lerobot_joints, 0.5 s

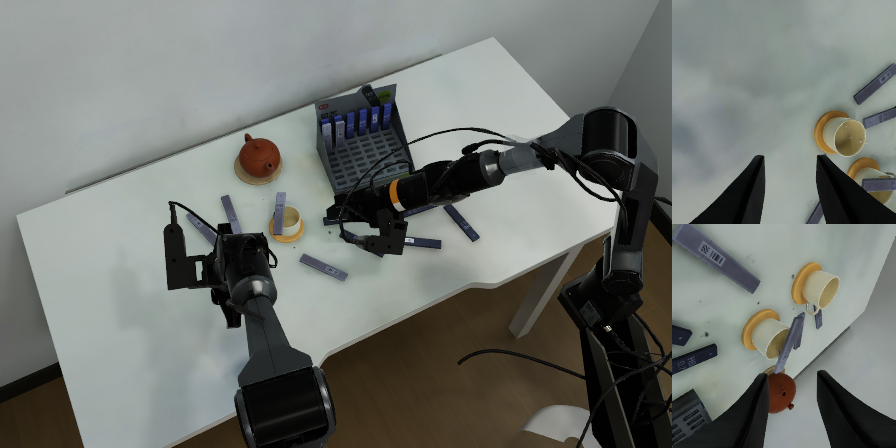R joints 56 105 -60 -32 -2 -93, 325 60 138, 48 59 -65, 1 74 68, 31. L joints 0 72 -46 15 46 -95, 276 304 166, 37 12 -92, 90 -31 32, 31. Camera -250 365 1123, 48 -25 -84, -46 -89 0
{"right_j1.pos": 56.3, "right_j2.pos": 105.1, "right_j3.pos": -59.8, "right_j4.pos": -32.5, "right_j5.pos": -2.2, "right_j6.pos": -92.7, "right_grip.pos": 32, "left_j1.pos": 0.4, "left_j2.pos": 71.9, "left_j3.pos": -45.5, "left_j4.pos": 14.6, "left_j5.pos": 46.5, "left_j6.pos": -94.6, "left_grip.pos": 31}

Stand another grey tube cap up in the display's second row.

{"right_j1.pos": 63.1, "right_j2.pos": 110.1, "right_j3.pos": -63.1, "right_j4.pos": -48.9, "right_j5.pos": 9.0, "right_j6.pos": -94.4, "right_grip.pos": 32, "left_j1.pos": 0.4, "left_j2.pos": 71.9, "left_j3.pos": -45.5, "left_j4.pos": 14.6, "left_j5.pos": 46.5, "left_j6.pos": -94.6, "left_grip.pos": 31}
